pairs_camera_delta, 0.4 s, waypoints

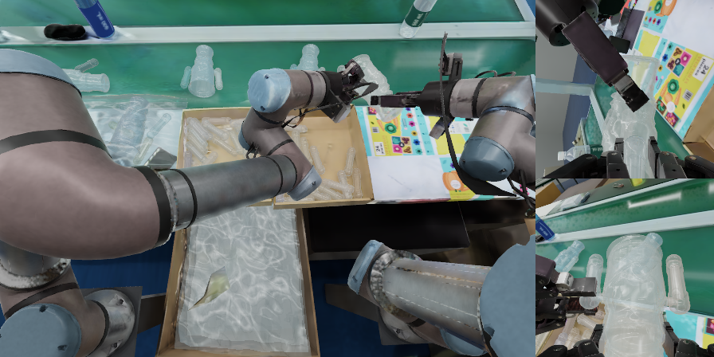R 294 -203 691, -57 -22 79, 82 -22 53, 60. L 227 -232 680, 76 -23 61, -38 60 70, 28. Camera 757, 2 -35 -94

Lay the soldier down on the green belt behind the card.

R: position x=-1 y=+0 z=+0 rotation rx=+0.1 ry=-0.1 rz=-0.1 grip=-40 | L: position x=-11 y=+5 z=-8 rotation rx=-0.2 ry=-0.1 rz=+0.2 grip=+22
